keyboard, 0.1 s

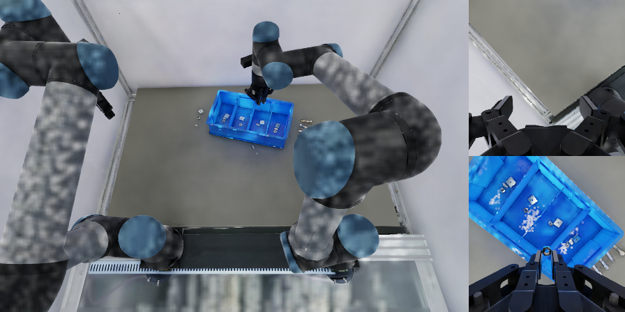R 73 759 659, 0 100 0, 90 0 43, 13. L -396 552 465, 2 100 1, 77 -1 -64, 85. Camera 967, -3 88 48, 100 4 0

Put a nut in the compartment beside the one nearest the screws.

R> f4 w1 e3 x13
